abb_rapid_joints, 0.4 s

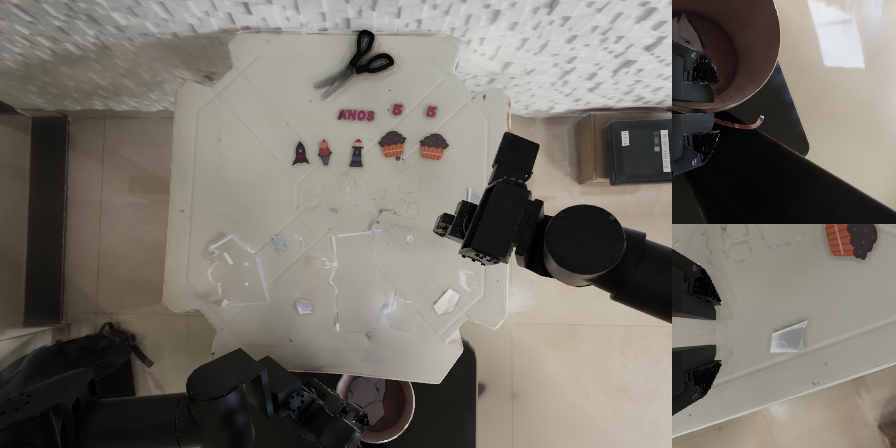R joints -88 -54 107 -117 -165 2 -71, 360 -167 43, -1 0 -100, -36 -93 1, 23. L joints -19 52 -82 -138 -8 40 -55, 2 6 -35, -50 -49 -72, -81 54 20, 10. Camera 315 -4 895, 7 6 -100, 2 -100 -5
T_ROB_R: MoveAbsJ [-87.7,-54.5,107.4,-117.3,-165.0,2.3,-70.9], vmax, fine, tool0;
T_ROB_R: g_MoveTo 23.5;
T_ROB_L: MoveAbsJ [-18.5,52.3,-81.8,-138.3,-8.0,39.6,-55.2], vmax, fine, tool0;
T_ROB_L: g_MoveTo 10.2;

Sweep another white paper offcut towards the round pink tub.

T_ROB_R: MoveAbsJ [-88.3,-54.1,107.0,-111.9,-165.5,6.5,-70.0], vmax, fine, tool0;
T_ROB_R: g_MoveTo 24.1;
T_ROB_L: g_MoveTo 0.0;
